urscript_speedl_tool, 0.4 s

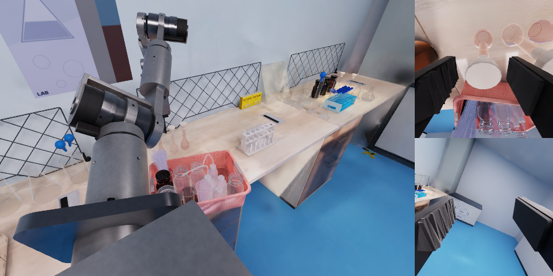R 452 -75 -365, 78 -12 61, 50 -46 -73, 72. L -233 507 773, 9 98 -19, 89 0 45, 57. Base. Head 55 35. Camera 665, 0 57 82, 100 0 0

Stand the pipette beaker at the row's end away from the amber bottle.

speedl(in_tool([0.000, 0.000, 0.000, 0.00, 0.00, 0.00]), a=5) # right
rq_move(0) # right
speedl(in_tool([-0.005, -0.006, -0.018, 0.01, -0.01, -0.01]), a=5) # left
rq_move(35) # left
set_base([0.000, 0.000, 0.000])
set_head([0.00, 0.00])
